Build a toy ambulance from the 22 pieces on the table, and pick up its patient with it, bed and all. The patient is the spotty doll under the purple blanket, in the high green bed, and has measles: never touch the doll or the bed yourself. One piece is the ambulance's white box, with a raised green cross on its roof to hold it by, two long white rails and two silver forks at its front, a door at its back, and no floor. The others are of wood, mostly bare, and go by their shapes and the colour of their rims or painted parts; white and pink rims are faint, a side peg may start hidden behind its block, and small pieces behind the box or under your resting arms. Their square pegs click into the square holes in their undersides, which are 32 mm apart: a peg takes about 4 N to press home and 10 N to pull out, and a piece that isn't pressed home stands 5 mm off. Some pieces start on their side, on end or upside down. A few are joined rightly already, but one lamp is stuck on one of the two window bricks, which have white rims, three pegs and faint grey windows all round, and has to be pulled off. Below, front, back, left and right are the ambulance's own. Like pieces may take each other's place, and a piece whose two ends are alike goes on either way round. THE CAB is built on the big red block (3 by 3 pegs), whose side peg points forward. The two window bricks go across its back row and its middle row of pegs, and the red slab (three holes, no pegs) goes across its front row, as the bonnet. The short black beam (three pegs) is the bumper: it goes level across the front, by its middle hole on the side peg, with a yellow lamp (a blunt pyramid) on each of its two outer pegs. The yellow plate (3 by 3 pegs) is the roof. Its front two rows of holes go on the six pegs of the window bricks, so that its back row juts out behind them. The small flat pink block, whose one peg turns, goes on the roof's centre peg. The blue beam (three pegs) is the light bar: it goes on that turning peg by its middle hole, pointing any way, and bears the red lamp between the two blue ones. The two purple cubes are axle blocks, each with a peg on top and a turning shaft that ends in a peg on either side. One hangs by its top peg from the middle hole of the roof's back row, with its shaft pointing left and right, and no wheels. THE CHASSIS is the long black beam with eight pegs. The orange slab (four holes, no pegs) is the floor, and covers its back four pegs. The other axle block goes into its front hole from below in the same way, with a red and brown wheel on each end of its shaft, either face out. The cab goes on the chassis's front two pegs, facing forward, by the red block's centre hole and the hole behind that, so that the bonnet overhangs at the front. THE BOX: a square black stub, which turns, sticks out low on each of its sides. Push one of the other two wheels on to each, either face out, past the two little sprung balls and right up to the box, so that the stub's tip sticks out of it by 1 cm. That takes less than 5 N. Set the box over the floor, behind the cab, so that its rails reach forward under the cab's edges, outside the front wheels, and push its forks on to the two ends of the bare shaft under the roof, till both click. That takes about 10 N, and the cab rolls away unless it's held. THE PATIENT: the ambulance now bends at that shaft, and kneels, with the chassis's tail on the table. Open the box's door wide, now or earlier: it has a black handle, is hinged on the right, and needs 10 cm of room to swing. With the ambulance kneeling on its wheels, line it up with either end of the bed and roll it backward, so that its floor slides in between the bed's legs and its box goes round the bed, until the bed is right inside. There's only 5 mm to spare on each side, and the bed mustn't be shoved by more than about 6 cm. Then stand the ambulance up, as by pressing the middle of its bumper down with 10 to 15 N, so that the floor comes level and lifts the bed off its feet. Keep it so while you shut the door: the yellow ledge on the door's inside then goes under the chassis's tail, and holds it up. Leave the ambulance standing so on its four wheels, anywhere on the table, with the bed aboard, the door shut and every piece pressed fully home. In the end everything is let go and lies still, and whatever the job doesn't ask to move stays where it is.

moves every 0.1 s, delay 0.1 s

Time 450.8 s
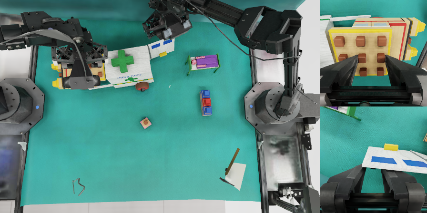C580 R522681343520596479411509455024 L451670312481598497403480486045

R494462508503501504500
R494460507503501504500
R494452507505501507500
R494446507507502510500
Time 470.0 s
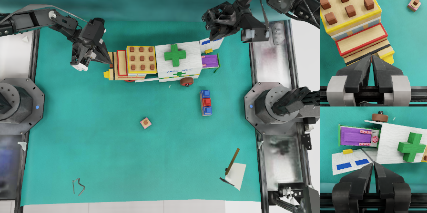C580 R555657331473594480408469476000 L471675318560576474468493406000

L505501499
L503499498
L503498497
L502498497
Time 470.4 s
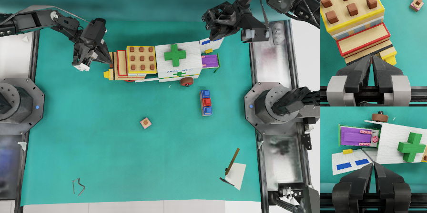C580 R555657331473594480408469476000 L472676318560576474469493405000

L502498497
L501499497
L501499497
L501499496
L501499497
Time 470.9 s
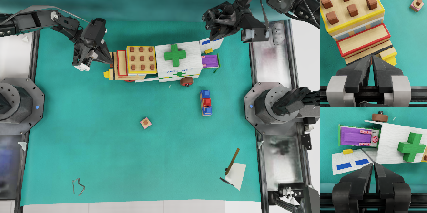C580 R555657331473594480408469476000 L472676318560576474468493405000

L501498498
hold
L500498501
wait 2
L504503500499500500500
L508508499
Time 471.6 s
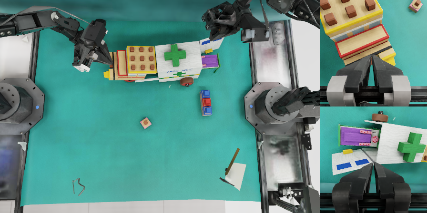C580 R555657331473594480408469476000 L472676317560575474468493406000

L509509499
L510507501
L514503504
L519501504
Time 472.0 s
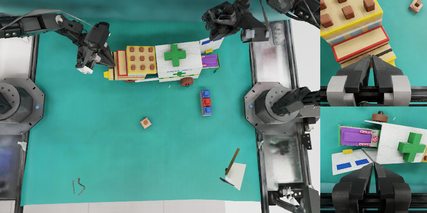C580 R555657331473594480408469476000 L474679316560575473467492406000

L523499505
L523500505
L523499506
L522500506
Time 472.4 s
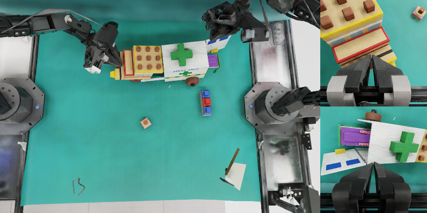C580 R555657331473594480408469476000 L481678317560575472467492406000

L522500505
L523500505
L523499505
L523498505
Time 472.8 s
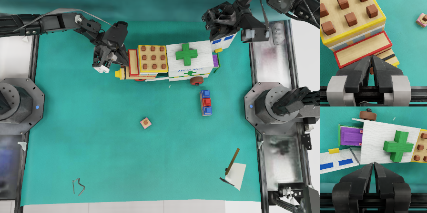C580 R555657331473594480408469476000 L487679317560575472467492406000

L523498505
L523498505
L523498505
L521498504
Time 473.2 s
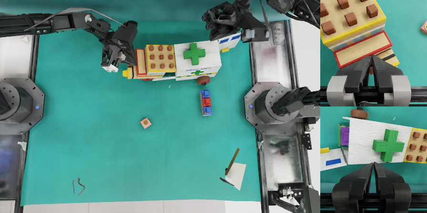C580 R555657331473594480408469476000 L494679318560575472467491406000

L516498504
L514498504
L513497504
L513498504
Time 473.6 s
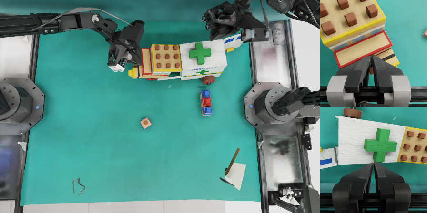C580 R555657331473594480408469476000 L498679319560575472467491406000

L513498504
L510498503
L510498504
L511498504
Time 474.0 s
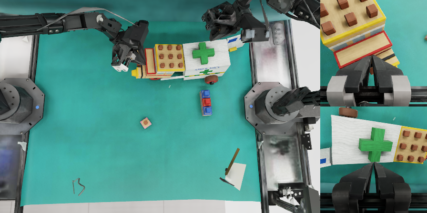C580 R555657331473594480408469476000 L501679319560575472467491406000

L510497504
L506497503
L504498503
L504498503
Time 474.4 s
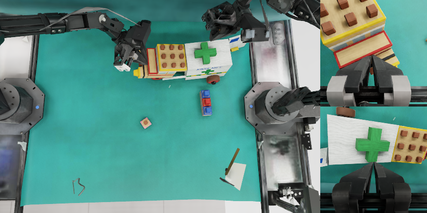C580 R555657331473594480408469476000 L502679319560575472467492406000

L504498503
L504498503
L503498503
L503498503
L502498503
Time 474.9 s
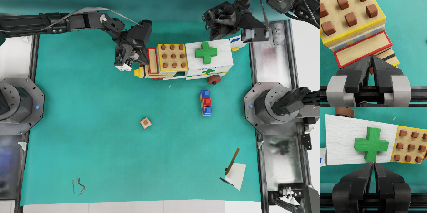C580 R555657331473594480408469476000 L503679319560575473467492406000

hold
hold
hold
hold
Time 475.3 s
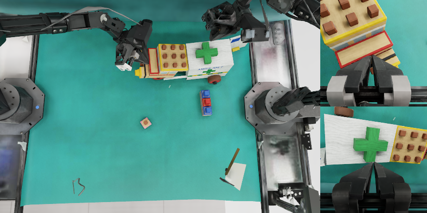C580 R555657331473594480408469476000 L503678320560575473467492406000

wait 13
L496501499
L492501500
L490502499
L489504500
L490505500
L489507500
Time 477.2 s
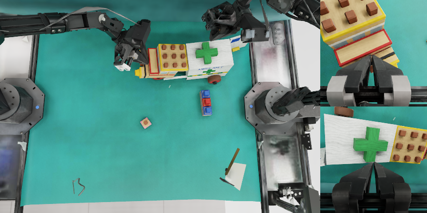C580 R555657331473594480408469476000 L502679319561575473467492406000

L487510500
L485513499
L485516500
L485519500499499503500
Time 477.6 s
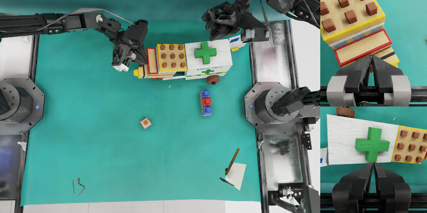C580 R555657331473594480408469476000 L501679319563573473467493406000

L486521500499499504500
L486524499499500505500
L487523500499500505500
L486524499499500505500
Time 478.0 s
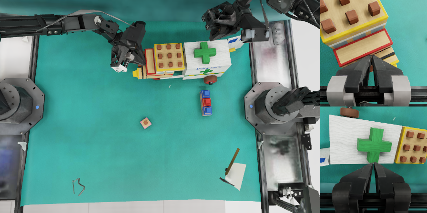C580 R555657331473594480408469476000 L500681319563573473468493406000

L487523499499500504500
L486525499499500505500
L486526499499500505500
L486527499499501506500
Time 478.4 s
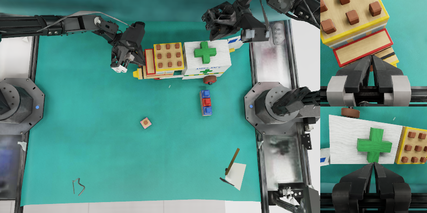C580 R555657331473594480408469476000 L500681319564572474468493405000

L485528498499501506500
L487526498500501506500
L491521500500501505500
L490521500500501505500
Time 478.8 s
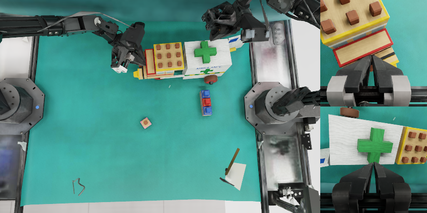C580 R555657331473594480408469476000 L500681319564572474468494405000

L489523500500500506500
L489523500500501506500
L489523500500501506500
L489523500500501506500
L488523500500501506500
L488523500500501506500
L489523500500501506500
L488523500500501506500
R512503510502504498500 L489523500500501506500
R524505519505507495500 L489523501500500506500
R534508524506509492500 L488522500500501506500
R539510525506510491500 L489522500500501505500
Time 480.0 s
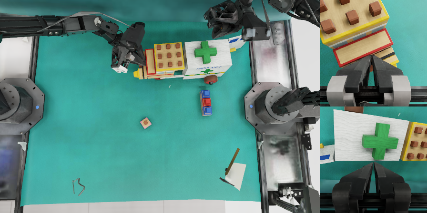C580 R560658336476596485406474480000 L501681319564572474468494405000

R533510519505508492500 L489523500500501506500
R535510518505508492500 L488523500500501506500
R537510518505508491500 L489523500500501506500
R536509517504508491500 L488523500500501506500
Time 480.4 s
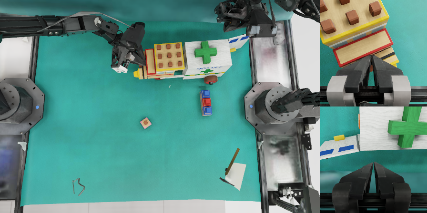C580 R570662343485599493402484487000 L501681319565572474468494405000

R538509517504508491500 L488523499499501506500
R537510514504508491500 L488523499499501506500
R534510512504507492500 L488523500499500506500
R523507507502505495500 L488523500499500506500
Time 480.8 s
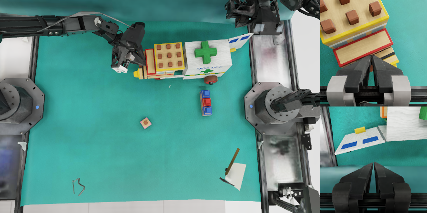C580 R581665348494600499400494495000 L501681319565572474468494405000

R517510503501503496500 L488523500500501506500
R514512502501503497500 L488523499499501506500
R513514501500502497500 L488523499499501506500
R512513502500502497500 L488524499499500506500
